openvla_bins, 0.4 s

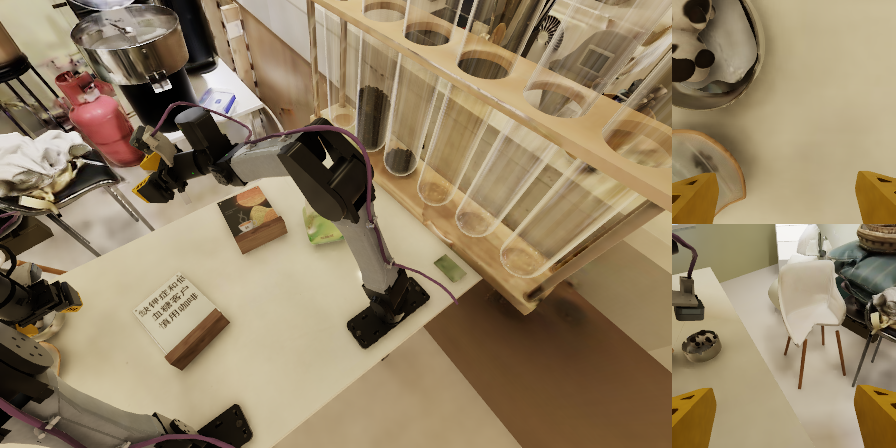R -411 -98 660, -97 24 8, -15 -79 60, 69. L -572 190 629, -5 53 85, 78 -51 37, 66. Camera 705, 0 -56 -83

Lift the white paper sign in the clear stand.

128 128 128 128 128 128 191 163 132 127 124 157 160 182
